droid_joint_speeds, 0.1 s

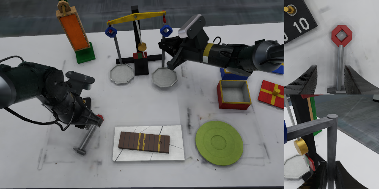R joints 14 120 -62 -55 -50 32, 465 -51 123, 58 77 -27, 79 -61 -5, 9. L joints -21 93 -46 -3 42 3, 252 198 59, 4 -2 -100, -39 -92 0, 34. Camera 17 -2 569, 52 5 -85, -2 -100 -7

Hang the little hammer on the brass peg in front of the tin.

[0.00, 0.00, 0.00, 0.00, 0.00, 0.00, 1.00, -0.10, 0.08, -0.06, 0.04, 0.18, -0.08, 0.65]
